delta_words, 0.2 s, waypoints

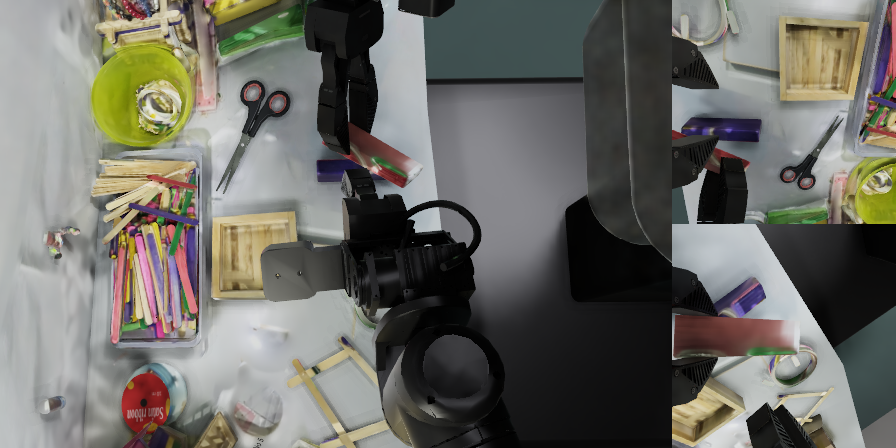R 17 860 280, 5 75 -66, -56 -53 -64, 39. L 22 812 175, -11 91 39, -6 -40 92, 45. Camera 946, 0 98 19, 100 0 0

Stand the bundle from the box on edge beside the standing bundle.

R left 20 up 10 near 40 tipnear 8 ccw 15 tipleft 8 close 39 L right 10 up 20 near 30 tipaway 9 ccw 3 tipleft 8 open 2
